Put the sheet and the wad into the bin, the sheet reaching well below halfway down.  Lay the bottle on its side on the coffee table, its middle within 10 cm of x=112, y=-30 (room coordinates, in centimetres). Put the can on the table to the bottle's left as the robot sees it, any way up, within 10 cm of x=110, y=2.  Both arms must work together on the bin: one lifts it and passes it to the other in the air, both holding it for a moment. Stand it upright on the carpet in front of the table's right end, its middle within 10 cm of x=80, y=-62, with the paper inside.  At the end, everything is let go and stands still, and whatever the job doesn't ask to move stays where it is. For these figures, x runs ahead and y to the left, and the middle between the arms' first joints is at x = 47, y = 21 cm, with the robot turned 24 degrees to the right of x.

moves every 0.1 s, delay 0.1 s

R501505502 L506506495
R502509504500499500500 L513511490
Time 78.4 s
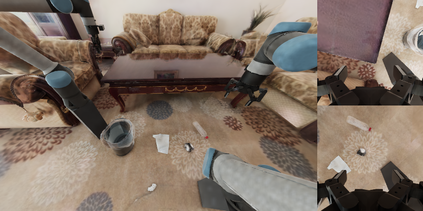C545 R606582341501600498573498431085 L386557455498600500531501405085

R504517506501497499500 L524521481
R506524508501496499500 L533530473
R508532511501494499500 L545541464
R510538513501493499500 L553549456
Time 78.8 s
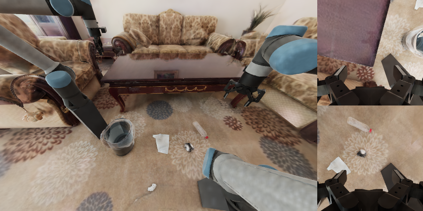C545 R607587343502600500575498434085 L394563449499600501531501405085

R512545515502490499500 L561556450
R513551517502489498500 L565561446
R514557519503486498500 L568563443500499500500
R515561521503484497500 L569565442
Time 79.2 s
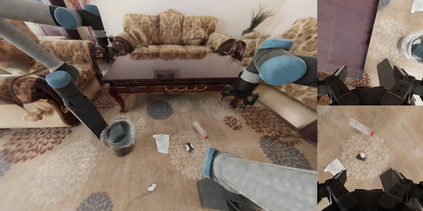C545 R610598348503600502580499441085 L410576438499600501531501405085

R516564522504482497500 L569565441
R517566523504481497500 L569566441
R517567523505480497500 L569566441
R517567523505479498500 L569566441499499500500
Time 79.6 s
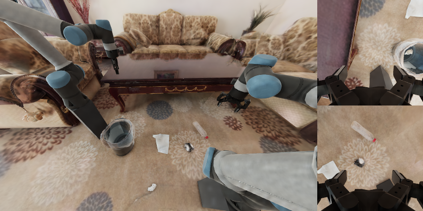C545 R614611353505600506588498452085 L425590426499600501532501405085

R517567522506478498500 L568566441
R516567522506477498500 L568566441
R516567522506477498500 L568566441
R516567522506476498500 L569566442
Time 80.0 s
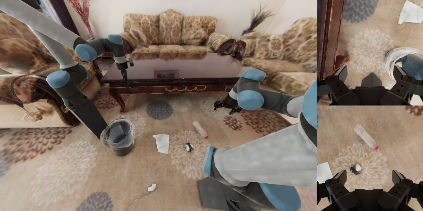C545 R618626360505599513595499469085 L442605413500600500533500405085

R515567521506476499500 L569566442500499500500
R514568521507476499500 L570566442
R513568520507476500500 L570566442500499500467
R513568519507477500500 L570566442500499500467
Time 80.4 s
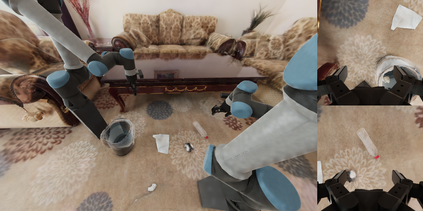C545 R622644366503598520600499491085 L462622398500600500533500406085

R512569517507477501500 L570566442500499500467
R511569516506478501500 L570566442
R510570515506478501500 L570566442500499500476
R508570514506479501500 L570566442500499500490
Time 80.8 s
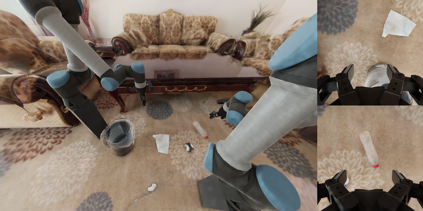C545 R625660371498597526600499510085 L480637384500600500534500406052

R507569512505481501500 L569568443
R506567511505482501500 L567570444
R505563510504484502500 L564575447
R504560508504486502500 L561579450
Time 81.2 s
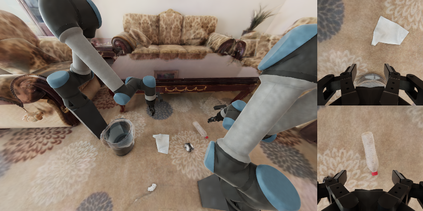C545 R627676374493595529597499525085 L497653371500600500535500406052

R503556507504488502500 L555584455500499501500
R503553505503489501500 L550588459
R502548504503491501500 L540588466
R501544503502492501500 L533588471
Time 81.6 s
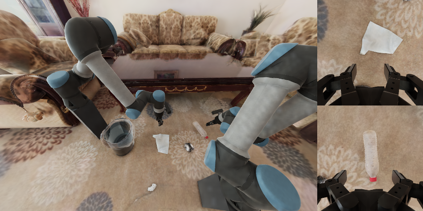C545 R628687376489594531594500533085 L509670362500600500535500406052

R500540502501495501500 L524582478
R500536502501497501500 L517577484
R500531501 L510567489
R500527501 L506560493
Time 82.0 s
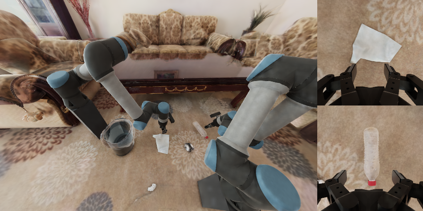C545 R628697377487594532593500537085 L515691357500600500536500407052

R499522500 L503548495
R499518499 L501540497
R499514499 L499529498
R499511499 L498520499
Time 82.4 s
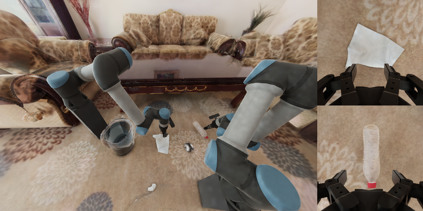C545 R628701377487594532593500537085 L516700357500600500536500407052

R499507499 L498513499
R499505499 L498508499
R499503499 L498506499
R499502499 L498504499
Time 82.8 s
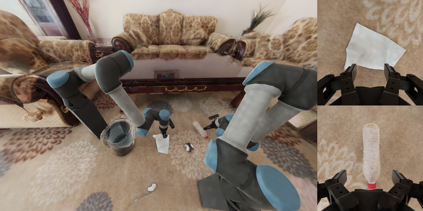C545 R628703377487594532593500537085 L516702357500600500536500407052

R499502498 L497504500
R499501499 L497503500
L498502500
hold
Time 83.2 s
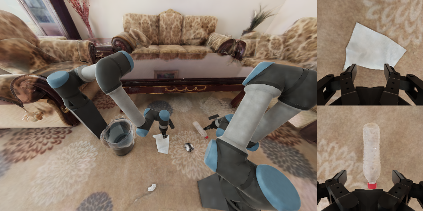C545 R628703377487594532593500537085 L516703356500600500536500407052

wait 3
R499507502 L500508500
R499515505 L500515499
R499527510 L500528498
R499536514499499500500 L501538497
